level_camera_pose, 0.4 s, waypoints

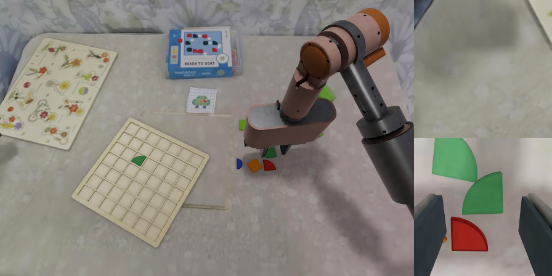R 129 551 228, 0 100 0, 99 0 11, 38. L -491 491 225, -1 100 -1, 76 1 65, 78. Camera 582, -3 91 42, 100 3 0
R532638307500600500599500511038 L377623306499600499576501565078

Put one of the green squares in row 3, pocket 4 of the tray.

R537634320500600500596500471038
